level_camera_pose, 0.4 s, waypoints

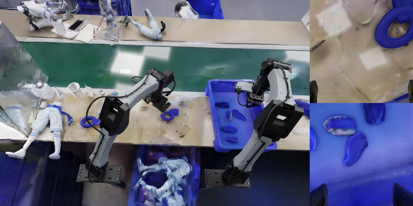R 499 769 459, -1 100 -2, 32 2 95, 70. L 14 817 443, -1 100 -4, 79 -1 -61, 97. Camera 922, 1 87 50, 100 -1 0
R625692365499600498532502595070 L503704361499600496579499439097

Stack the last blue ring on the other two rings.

L518705362499600499561500421098
